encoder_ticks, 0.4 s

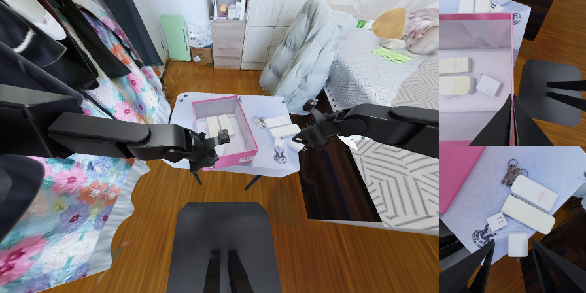R joints -63 70 90 -110 -72 -1 43, 494 -289 78, 33 30 -89, 67 -74 0, 63. L joints 69 -42 -105 128 62 13 -43, 386 37 95, 11 -55 -82, -98 -19 -1, 2. Torso joints 120. Base. Camera 220 24 472, 49 0 -87, 0 -100 0
1335,2850,3068,794,1229,2039,2537,63,2838,1575,849,3510,2749,2198,1555,2,120,0,0,2048

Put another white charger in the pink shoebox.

1347,2853,3071,811,1239,2052,2516,63,2838,1576,851,3508,2748,2198,1558,0,120,0,0,2048
